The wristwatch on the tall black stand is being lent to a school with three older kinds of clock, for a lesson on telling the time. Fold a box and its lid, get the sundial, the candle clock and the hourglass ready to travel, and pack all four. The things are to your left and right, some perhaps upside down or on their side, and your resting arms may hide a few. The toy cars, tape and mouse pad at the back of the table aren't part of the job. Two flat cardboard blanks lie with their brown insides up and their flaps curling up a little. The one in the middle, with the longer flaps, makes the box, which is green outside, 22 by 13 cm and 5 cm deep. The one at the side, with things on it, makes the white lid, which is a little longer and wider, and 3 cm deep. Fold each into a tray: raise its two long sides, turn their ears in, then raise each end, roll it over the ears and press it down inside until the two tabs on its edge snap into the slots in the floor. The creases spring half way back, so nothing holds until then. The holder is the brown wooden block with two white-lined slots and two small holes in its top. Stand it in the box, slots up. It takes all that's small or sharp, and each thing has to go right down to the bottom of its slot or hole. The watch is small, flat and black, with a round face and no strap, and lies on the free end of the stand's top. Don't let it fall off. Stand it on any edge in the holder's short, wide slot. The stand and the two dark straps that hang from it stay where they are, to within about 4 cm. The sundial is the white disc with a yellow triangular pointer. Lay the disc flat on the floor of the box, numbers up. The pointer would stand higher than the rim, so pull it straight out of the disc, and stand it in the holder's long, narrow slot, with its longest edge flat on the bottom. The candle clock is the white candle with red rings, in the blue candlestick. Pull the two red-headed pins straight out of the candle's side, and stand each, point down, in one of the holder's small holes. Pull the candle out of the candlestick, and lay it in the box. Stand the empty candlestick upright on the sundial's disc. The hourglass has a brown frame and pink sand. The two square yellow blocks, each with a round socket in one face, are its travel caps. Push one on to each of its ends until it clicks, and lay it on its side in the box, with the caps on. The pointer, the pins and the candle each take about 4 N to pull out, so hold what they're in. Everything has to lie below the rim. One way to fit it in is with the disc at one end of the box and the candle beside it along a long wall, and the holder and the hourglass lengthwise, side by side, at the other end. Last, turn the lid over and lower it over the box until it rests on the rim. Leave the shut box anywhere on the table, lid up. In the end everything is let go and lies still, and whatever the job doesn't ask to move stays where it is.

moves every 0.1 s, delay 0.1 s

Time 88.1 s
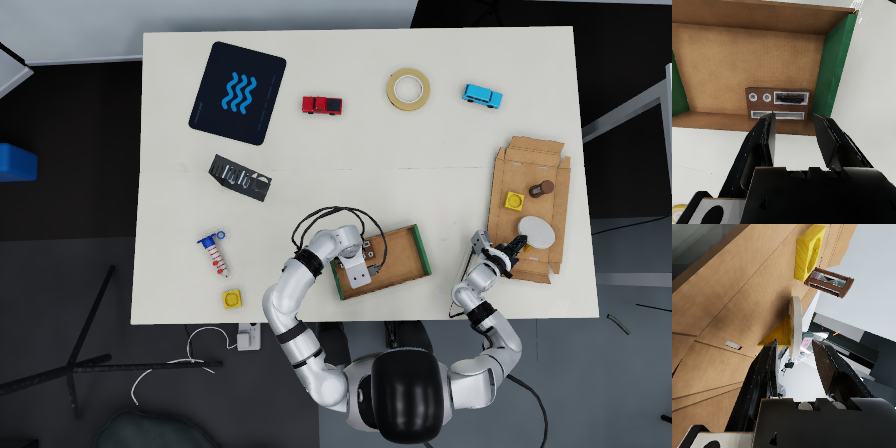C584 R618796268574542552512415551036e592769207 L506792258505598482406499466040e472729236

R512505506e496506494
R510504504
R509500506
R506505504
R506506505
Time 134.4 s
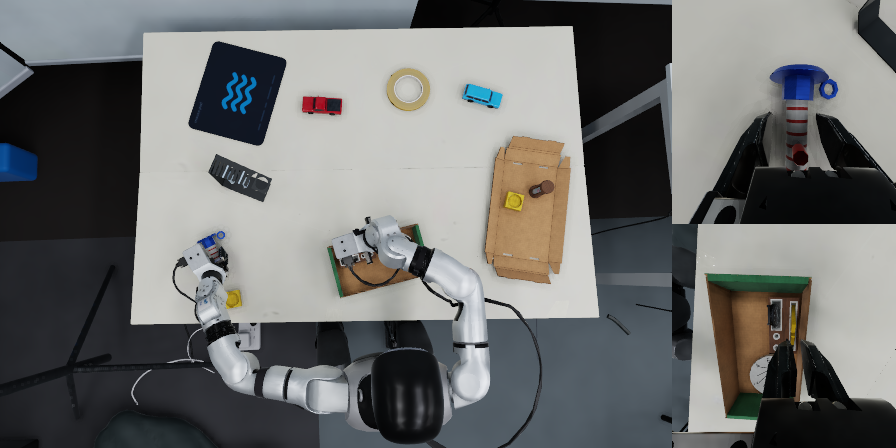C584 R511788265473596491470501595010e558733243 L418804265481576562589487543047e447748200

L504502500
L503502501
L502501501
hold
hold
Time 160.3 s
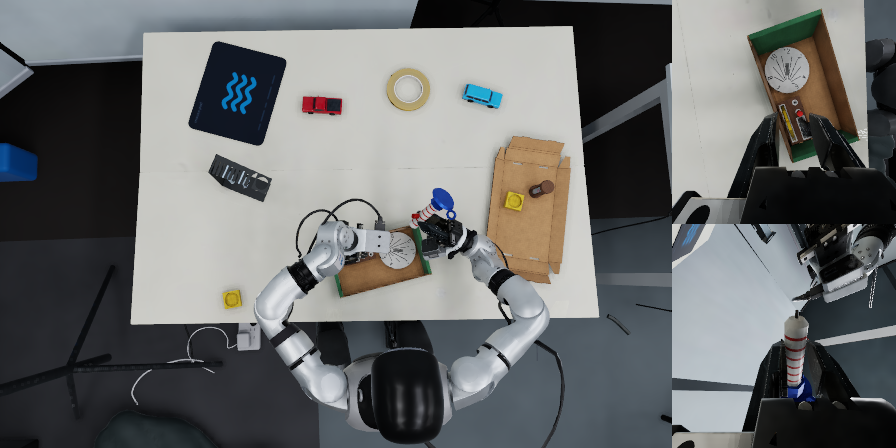C584 R542753279415462537488446417022e595741228 L518778264548587493492496400032e466735233

L513468513495485481500
L514468513495485481500
L515468512494486481500
L515468512494487481500
L514468512494486481500
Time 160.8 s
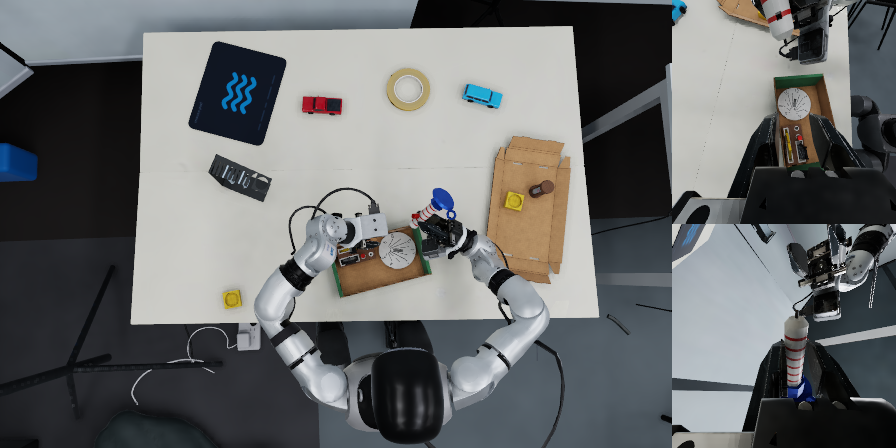C584 R542753279415462537488446417022e595741228 L524765270570571500511489401032e466735234

L513468512495486481500
L513469511495487482500
L511473509496490484500
L509477507496492487500
L505485504497495492500e505506503
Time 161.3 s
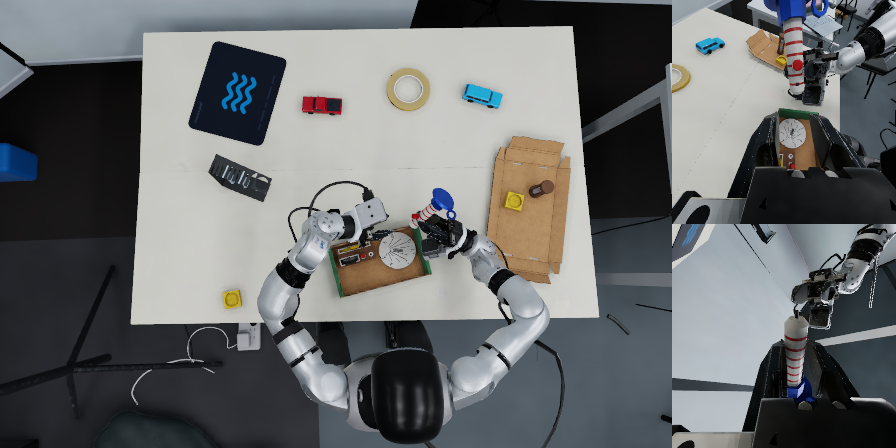C584 R542753279415462537488446417022e595741228 L529753275584553511526478406032e468736234

L505487503498496493500e505506503
L504489504499495494500
L503488505499495494500
L505489502498497494500
L505489502498497494500
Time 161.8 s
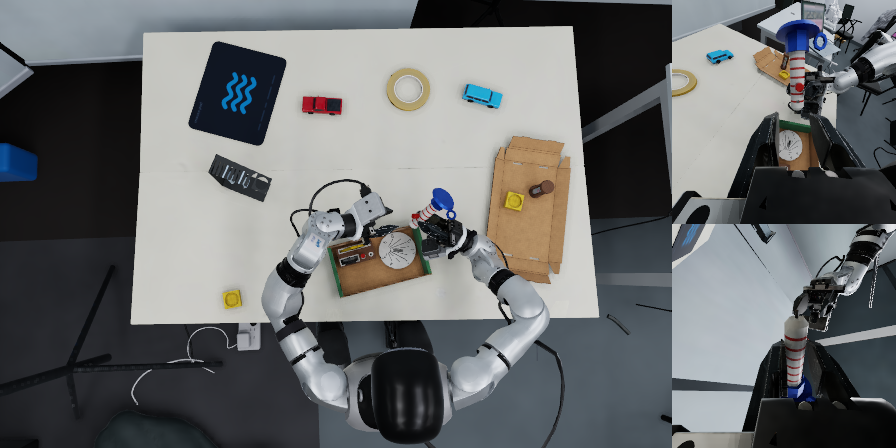C584 R542753279415462537488446417022e595741228 L531749277588546516531472409032e469738235

Re501505498 L504489502498497494500
Re501505498 L504490501498497494500
L503494500499499496500
L502496499
L502497499
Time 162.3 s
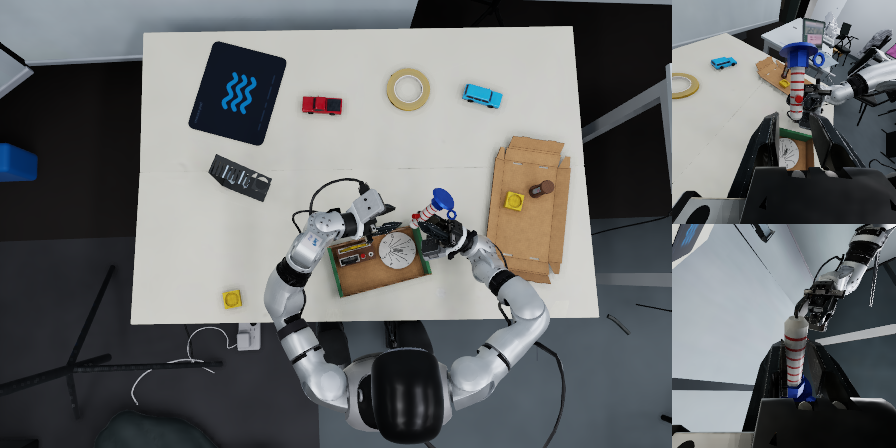C584 R542753279416461538488445417022e596742227 L532746278589541519533469411032e470739236

L502497499
L502497499
L502497499
L502498499
L502499499
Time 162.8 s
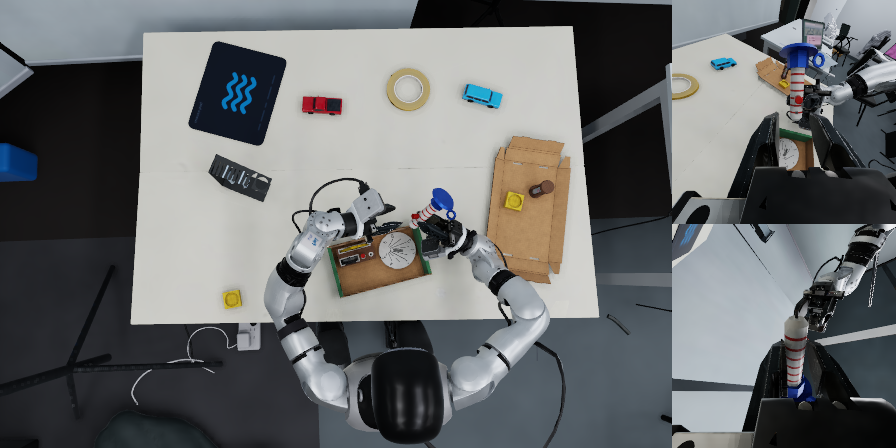C584 R541753279416461537488445417022e596742227 L532745278590540519533469411032e470739236

L501500499
hold
hold
hold
L508503499499499501500
L515506498
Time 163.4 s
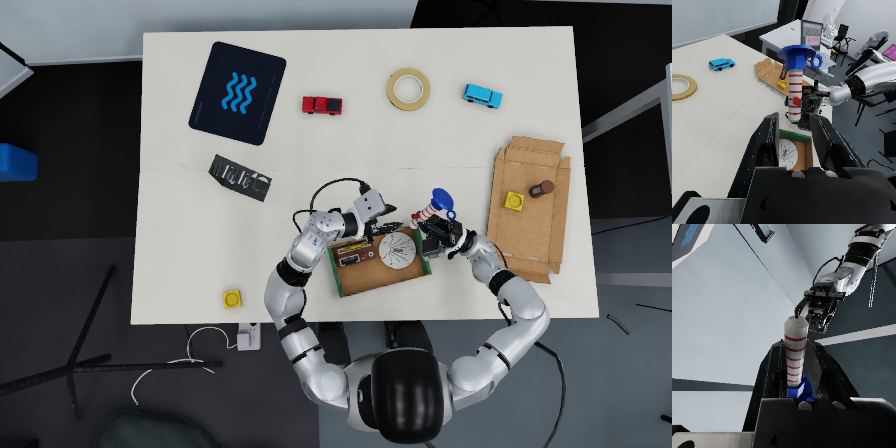C584 R541753279416461537488445417022e596742227 L533745278590540518532468411032e471739236

L516506497499500502500
L513505500
L511506501
L509506502
L506504503
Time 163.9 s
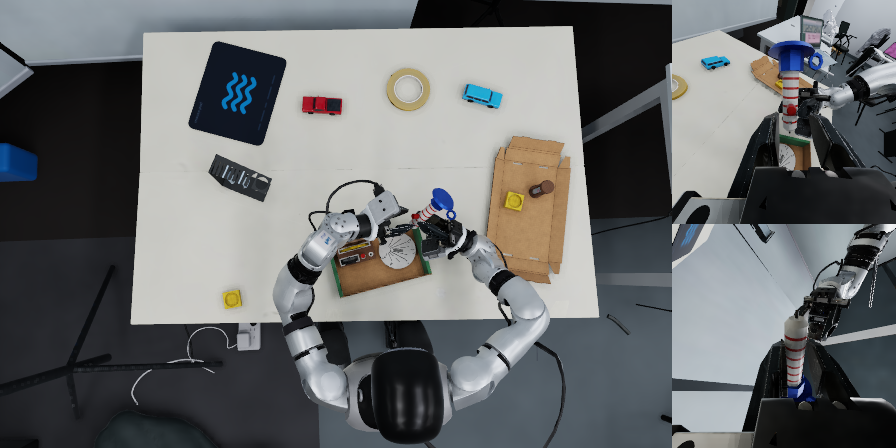C584 R541753279416461537488445417022e596742227 L540748277590541517532468411032e475741237

L505504503
L505505503
L506504503
L506504504
L504504503
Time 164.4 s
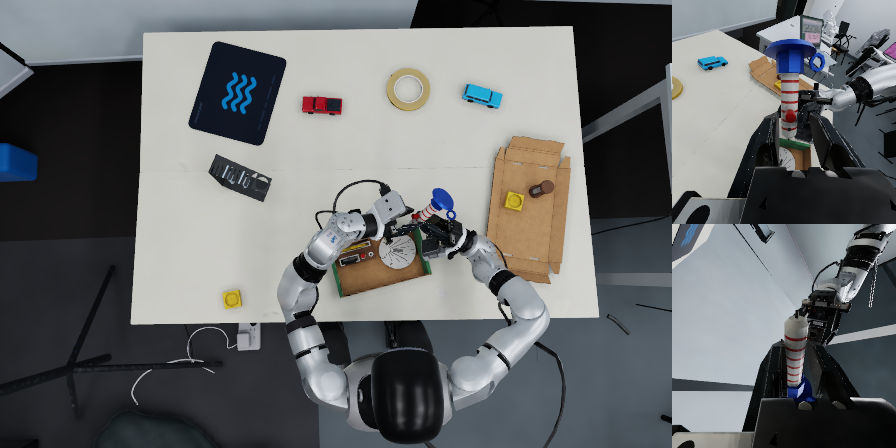C584 R541753279416461537488445417022e596742227 L543749277590541517532468411032e477741238

L501502503
L500501502
L499501501
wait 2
L500501501500499501495
L500501501500499501495
L500500500499500500491
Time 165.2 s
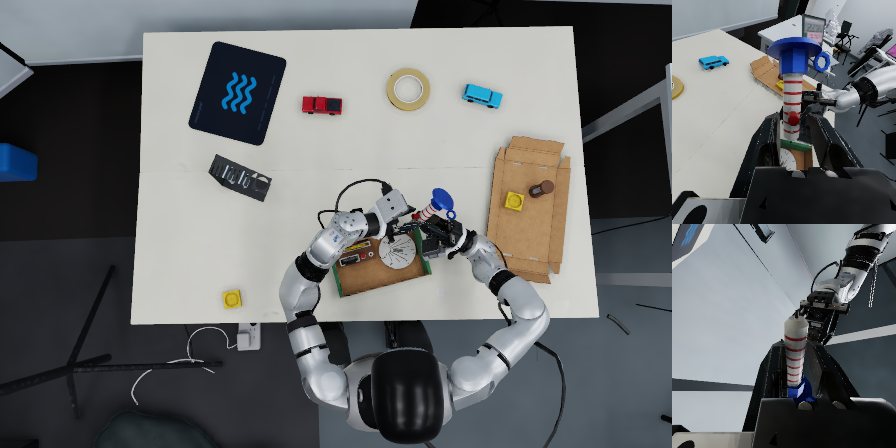C584 R541753279416461537488445417022e596742227 L543750278589542518533468411029e478742238

L500499500500500500491
L500499500500500500491
L500500500500500500491
L500500500500500500492
L500500500500500500493
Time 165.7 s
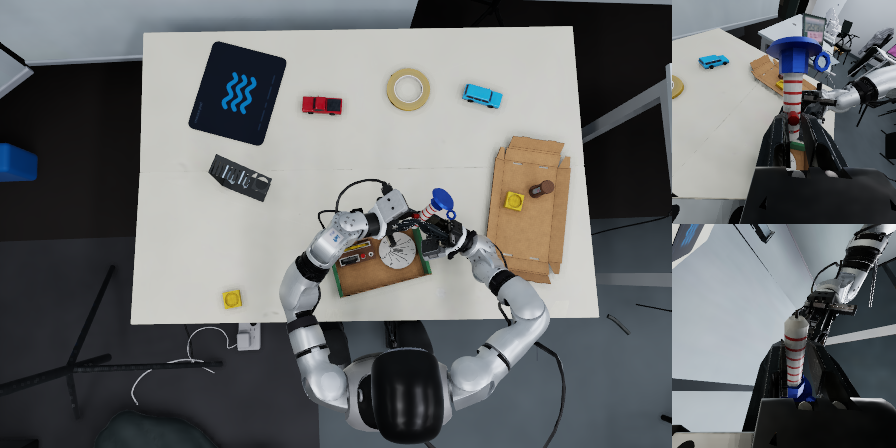C584 R541753279416461537488445417022e596742227 L543750278589542518533468411013e478742238

L500500500500500500495
L500500500500500500495
L500500500500500500495
L500500500500500500495
L495496499500500500506
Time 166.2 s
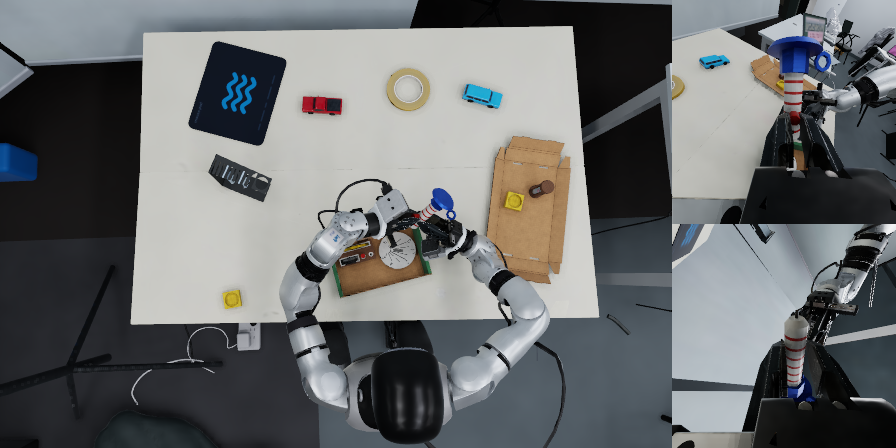C584 R541753279416461537488445417022e596742227 L543750278589542518533468411010e477741238

L491493499
L487490499
L486489499
L486489498
L487489497
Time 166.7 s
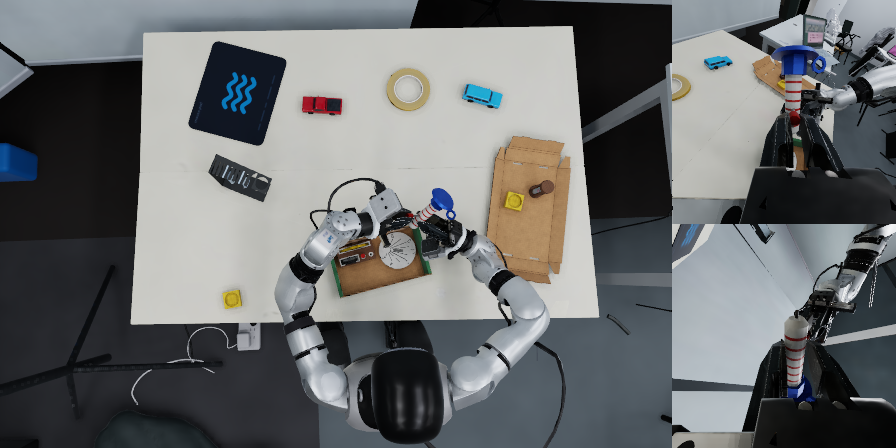C584 R541753279416461537488445417022e596742227 L539747278589542519534468411011e475739238

L488489496
L488489497
L492493498
L497497499
hold
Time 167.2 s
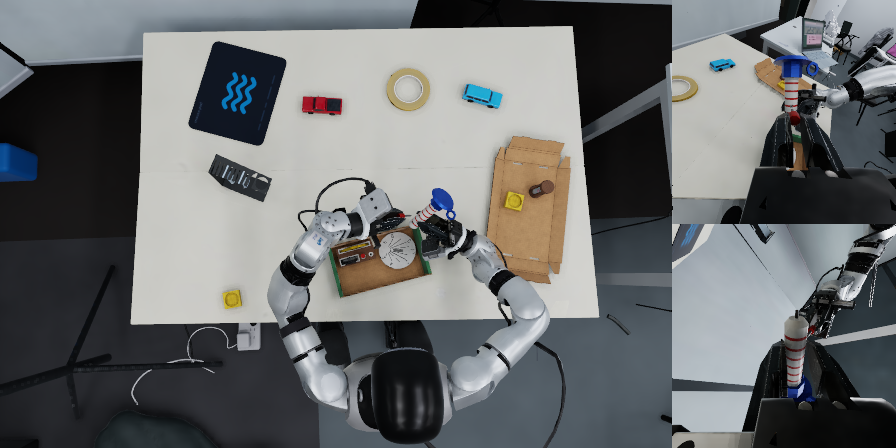C584 R541753279416461537489445417022e596742227 L534742277589542519533469411011e472736237

hold
hold
L496515495499502507490
L492530491499504514490
L493526492500503513490
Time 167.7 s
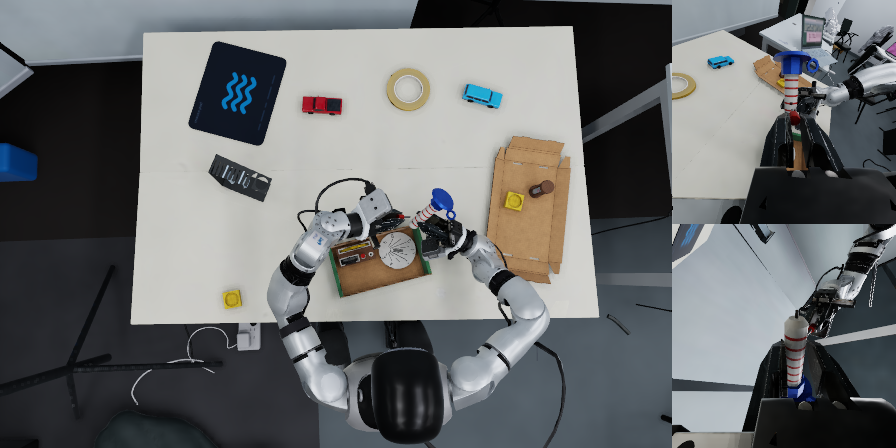C584 R541753279416461537489445417022e596742227 L534745276588545517533469411011e472736237

L493529491501503514491
L492535490500504517491
L493528492501503514491
L492530492500503514491
L491533491501503516491
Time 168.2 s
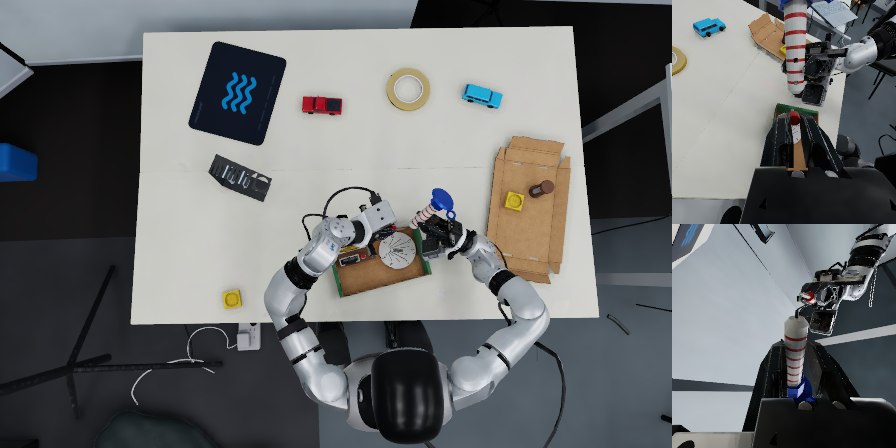C584 R541753279416461537489445417022e596742227 L531757272577563512533477409010e471737236

L492528493500502513491
L491530492501502515491
L490534491501503517491
L492528493500503514491e499498500
L492529493500503514491e501498501
